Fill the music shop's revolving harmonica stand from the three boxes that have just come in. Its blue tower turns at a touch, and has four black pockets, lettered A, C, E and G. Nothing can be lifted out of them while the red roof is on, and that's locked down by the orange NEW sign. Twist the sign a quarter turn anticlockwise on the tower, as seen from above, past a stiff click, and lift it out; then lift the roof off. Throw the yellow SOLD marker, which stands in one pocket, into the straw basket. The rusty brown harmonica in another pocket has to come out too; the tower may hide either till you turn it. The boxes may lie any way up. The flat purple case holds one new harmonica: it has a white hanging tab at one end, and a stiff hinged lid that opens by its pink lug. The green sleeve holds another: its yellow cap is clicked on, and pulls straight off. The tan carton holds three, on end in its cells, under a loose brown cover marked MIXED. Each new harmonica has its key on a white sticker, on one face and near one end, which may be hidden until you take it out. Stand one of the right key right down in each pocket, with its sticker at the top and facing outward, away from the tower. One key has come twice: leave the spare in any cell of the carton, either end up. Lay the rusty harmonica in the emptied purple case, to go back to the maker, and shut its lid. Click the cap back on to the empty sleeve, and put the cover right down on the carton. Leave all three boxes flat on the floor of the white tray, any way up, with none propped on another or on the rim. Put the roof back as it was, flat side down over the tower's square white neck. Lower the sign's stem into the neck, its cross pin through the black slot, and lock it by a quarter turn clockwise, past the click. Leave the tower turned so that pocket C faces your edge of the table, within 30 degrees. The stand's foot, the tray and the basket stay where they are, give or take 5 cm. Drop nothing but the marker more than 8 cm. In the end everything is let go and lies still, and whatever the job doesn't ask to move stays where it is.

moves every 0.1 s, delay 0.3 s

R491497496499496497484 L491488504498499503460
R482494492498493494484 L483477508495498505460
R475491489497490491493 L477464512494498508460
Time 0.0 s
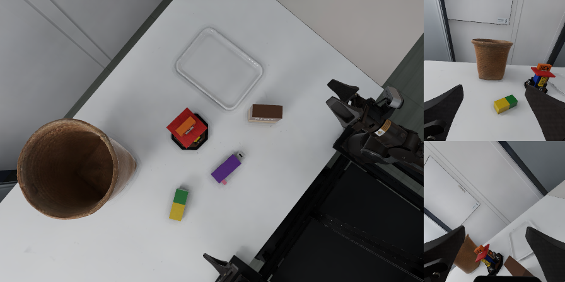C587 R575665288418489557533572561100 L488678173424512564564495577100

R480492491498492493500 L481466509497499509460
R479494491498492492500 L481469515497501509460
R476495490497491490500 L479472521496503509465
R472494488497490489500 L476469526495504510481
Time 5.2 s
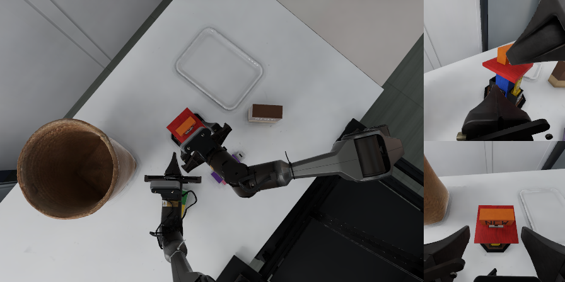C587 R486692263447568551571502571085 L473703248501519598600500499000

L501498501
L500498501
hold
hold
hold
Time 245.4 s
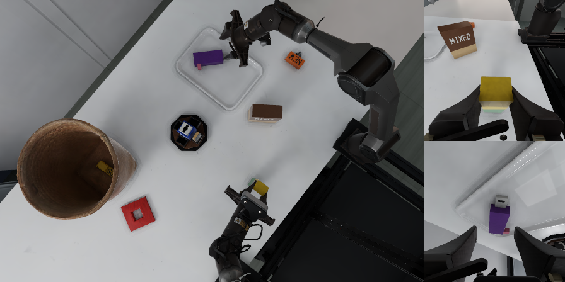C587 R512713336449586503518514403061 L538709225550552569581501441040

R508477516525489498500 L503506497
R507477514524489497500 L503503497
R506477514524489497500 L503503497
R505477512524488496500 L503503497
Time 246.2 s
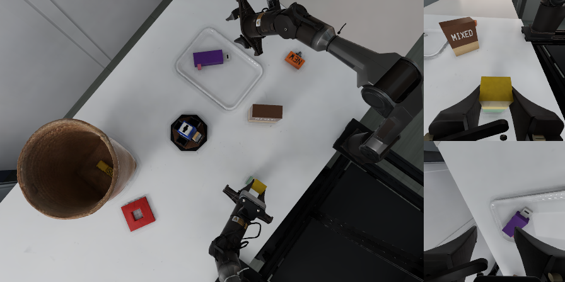C587 R518698344449579533541556428061 L537711225548552570582502443040

R501477506524487495500 L503502497
R500477504524486495500 L503502497
R499477502524486495500 L503502497
R498477500524486495500 L502502497
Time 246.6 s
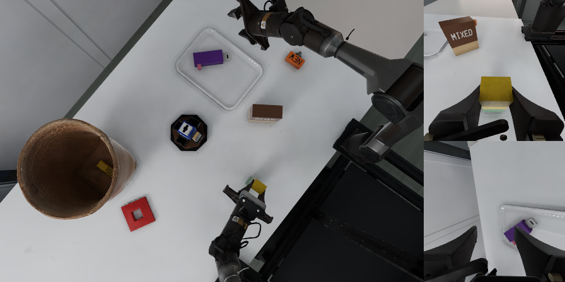C587 R519692346447572544552569450061 L537712225548553570582502442040

R497478499524486495500 L502501498
R496479497523485495500 L502501498
R496479496523485495500 L502502498
R495480493523485494500 L502502498
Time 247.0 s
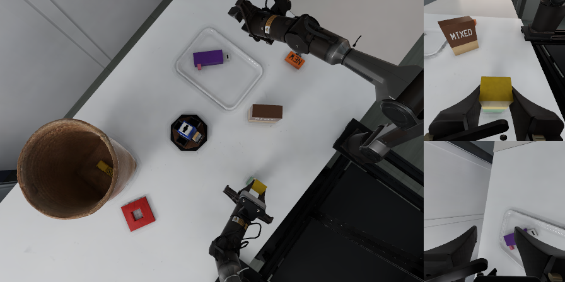C587 R520685346444564552562574475061 L537712225548553570582502442040

R494480492523485494500 L502501498
R493481489523484495500 L502501498
R493482488522483495500 L502501498
R493483487521484495500 L502501498
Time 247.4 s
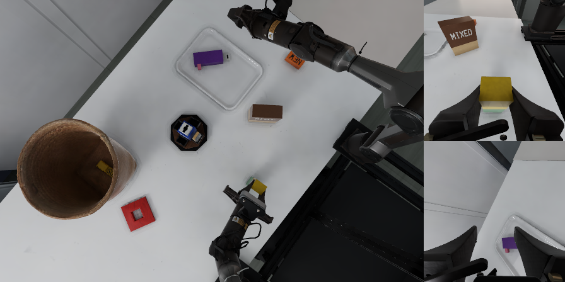C587 R519680344439556556569572502061 L537712225548553570582502442040

R493485487519485496500 L502501498
R493487489516488497500 L502501498
R494489491513490498500 L502501498
R494491492511491498500 L501501499
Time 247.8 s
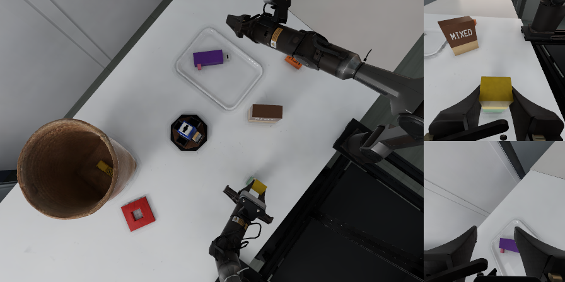C587 R517676339433548556571565528061 L537712225548553570582502442040

R495491492510491499500
R495492491509492499500
R494492491509492500500
R495493493507494500500
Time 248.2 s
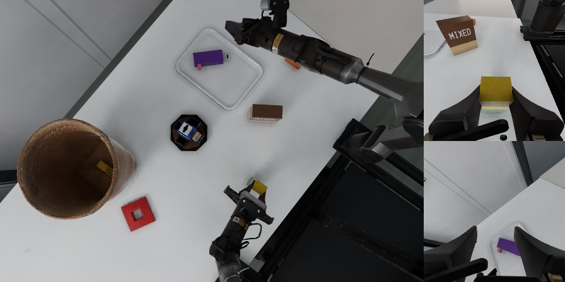C587 R516674336429544555570557544061 L538712224549553570581502442040

R495494496505496501500
R496495498504497501500
R497495499503498501500
R497495499
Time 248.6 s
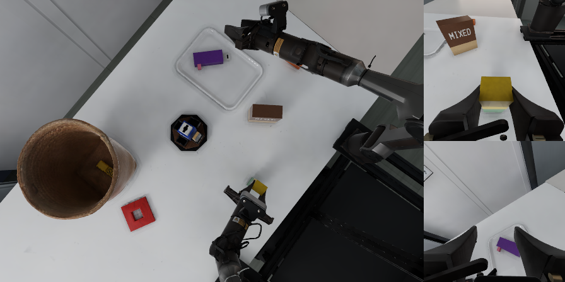C587 R516673334426542553567553552061 L538712224549553570581502442040

R497495499
R497495500
R498496500
R498495500
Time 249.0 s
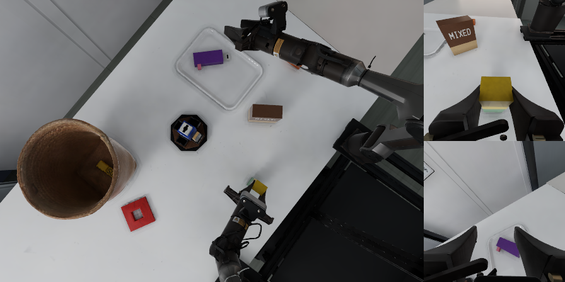C587 R515673333426541553567552553061 L538712224549553570581502442040

R498496500
R498496500
R498495500
R497495500
R498496500
R496494492507494500500
R494493483513488498500
R492492475518484497500
R490492471520482496500
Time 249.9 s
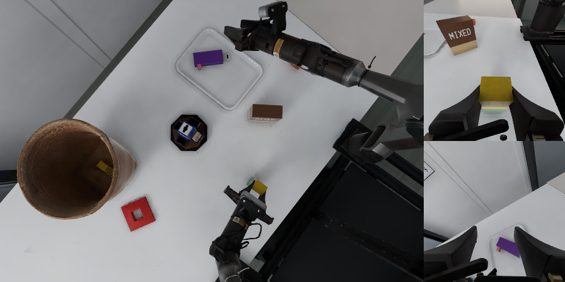C587 R515673333426541553567551554061 L538712224549553570581502442040

R491494470520481496500
R491495469520481496500
R492497466519480496500
R493499464519480497500
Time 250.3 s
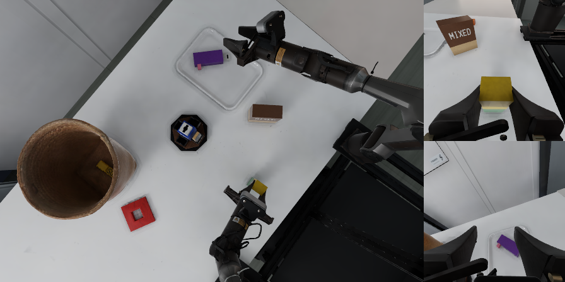C587 R514672326420537547559539570061 L538712224549553570581502442040

R494502462518479497500
R495504460518479497500
R496506459517479498500
R497507457517478498500
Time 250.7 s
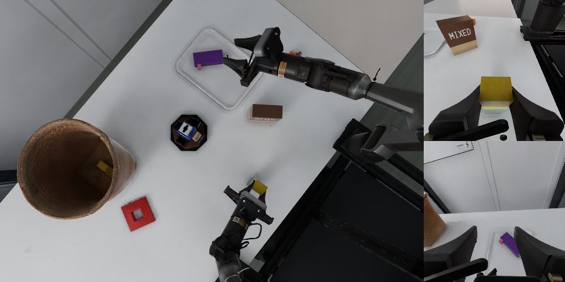C587 R512673315413534536544521587061 L538712224549553570581502442040

R498509456516478498500
R500511456515478498500
R500507468510484499500
R501508469509485500500
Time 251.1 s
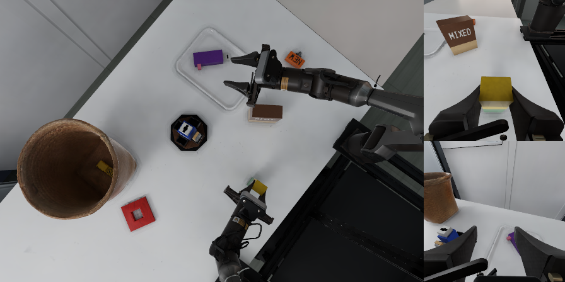C587 R512676302408533521524504597061 L538712224549553570581502442040

R503511465509483500500
R503510469508485500500
R504511467507484499500
R505514465507483499500
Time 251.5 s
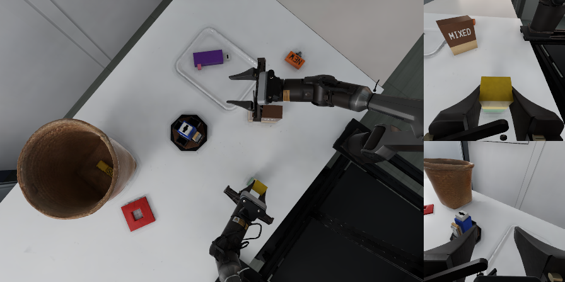C587 R513680290407535507505492600061 L538712224549553570581502442040

R506514467506484499500
R508516465506483499500
R509519464505482499500
R509520465504483499500
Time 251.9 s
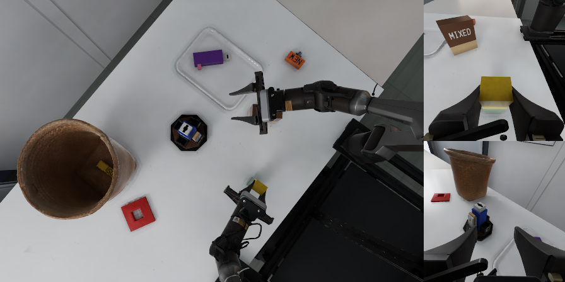C587 R515685280407537494488485598061 L538712224549553570581502442040

R511523465503483498500
R513525464502483497500
R514526464502483497500
R516527464500482497500
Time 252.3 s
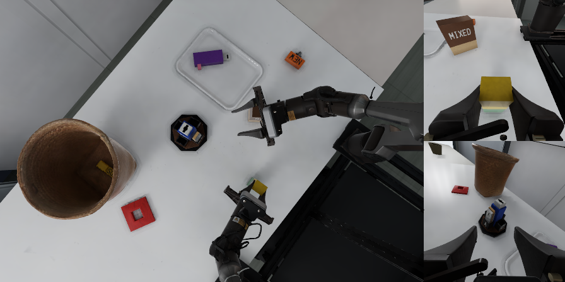C587 R518690269410540480470480593061 L538712224549553570581502442040

R518527465499482497500
R519527464499482496500
R521527464498483496500
R522527465497483495500
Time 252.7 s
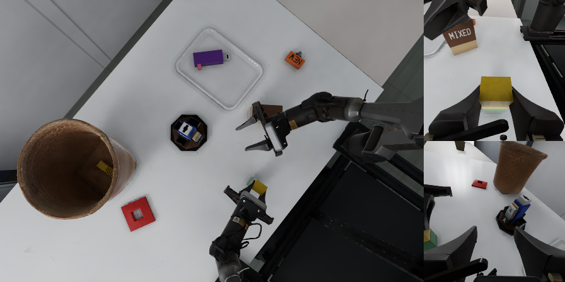C587 R523698258417544465453480586061 L538712224549553570581502442040

R523526466495483495500
R516518476496488497500
R517517477495489497500
R518518477495489496500
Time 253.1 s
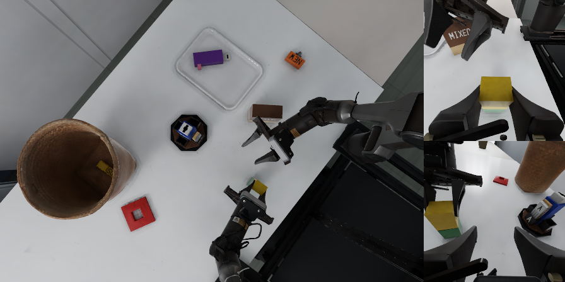C587 R530707247427548451438484576061 L538712224549553570581502442040

R519519476494488496500
R518517478494489496500
R512511484496493498500
R507509485496495498500
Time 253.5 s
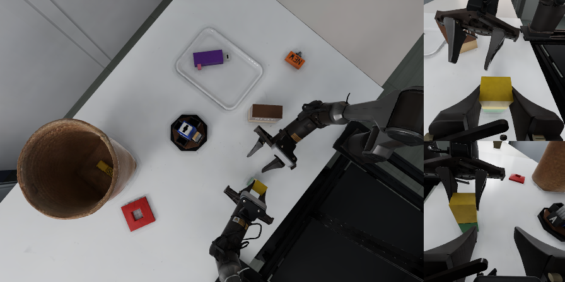C587 R535713240436549441428490569061 L538712224549553570581501442040

R504509486496496499500
R503509487496496499500
R501507489497497500500
R500505490497498500500
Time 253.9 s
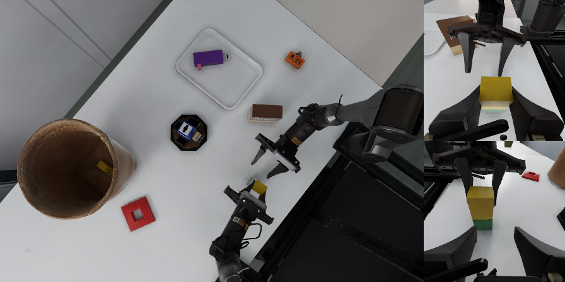C587 R539717235443549434423495563061 L538712224549553570581501442040

R499505491497499500500
R499505491496499500500
R499505492497499500500
R499503494497499500500
